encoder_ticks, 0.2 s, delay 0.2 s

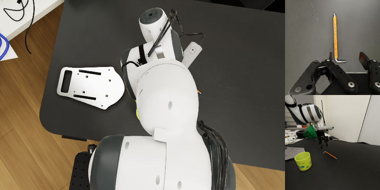R joints 1 27 1 -118 -26 129 -39, 526 -51 82, -20 -35 -91, -86 50 0, 62. Camera 275 45 998, 16 2 -99, 15 -99 0
2062,2354,2055,700,1748,3520,1606,62

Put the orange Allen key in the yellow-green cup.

2059,2388,2049,737,1733,3515,1580,62
